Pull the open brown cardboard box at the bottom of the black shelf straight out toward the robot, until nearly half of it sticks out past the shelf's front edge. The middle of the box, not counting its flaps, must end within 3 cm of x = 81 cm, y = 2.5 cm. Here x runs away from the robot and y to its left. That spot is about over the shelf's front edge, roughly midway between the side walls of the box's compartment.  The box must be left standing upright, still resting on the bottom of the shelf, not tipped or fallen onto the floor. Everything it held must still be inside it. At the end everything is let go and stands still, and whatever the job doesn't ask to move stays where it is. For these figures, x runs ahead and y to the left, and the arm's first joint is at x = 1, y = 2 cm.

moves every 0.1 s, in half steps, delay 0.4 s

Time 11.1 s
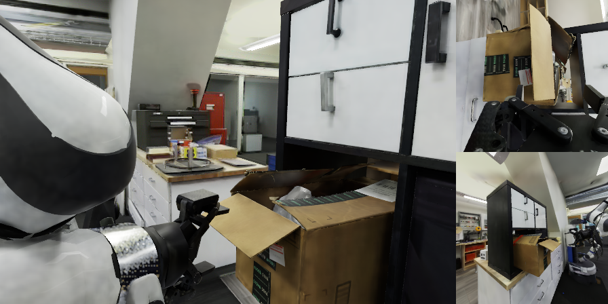C509 R500552359552521583523403510088e380459296

R504502500
R504502500
R504502500
R504500500
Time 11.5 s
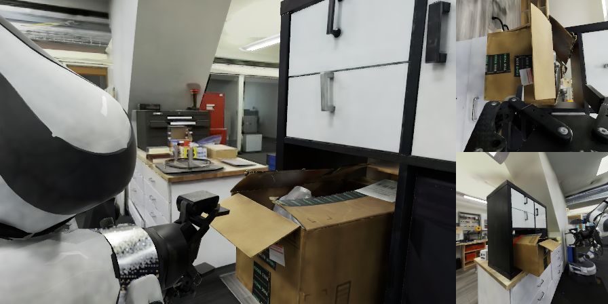C509 R500552359552521583523403510088e380459296

R504498500
R504498500
R504498500
hold
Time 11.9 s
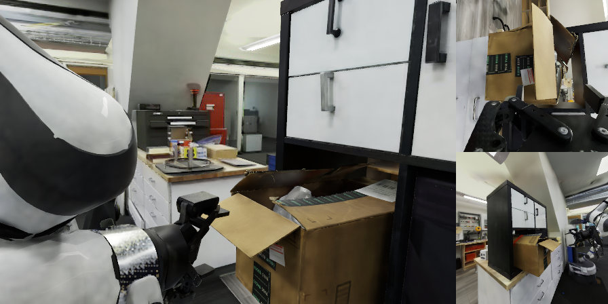C509 R500553359552522583524403511088e380459296

hold
hold
hold
hold
hold
